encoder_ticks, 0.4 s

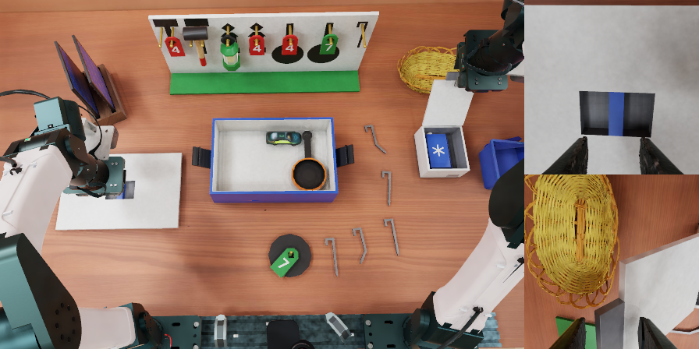R joints -13 121 112 -65 -3 78, 463 -348 152, 27 -1 -96, -96 2 -27, 35. L joints 15 92 55 -45 0 15, 286 332 69, 14 4 -99, 2 -100 -4, 33. Camera 56 26 795, 32 1 -95, -1 -100 -1
1902,3430,3321,1308,2016,2937,35,2222,3098,2676,1541,2044,2224,33

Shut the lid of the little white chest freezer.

1904,3431,3303,1321,2015,2934,34,2222,3098,2676,1541,2044,2224,32
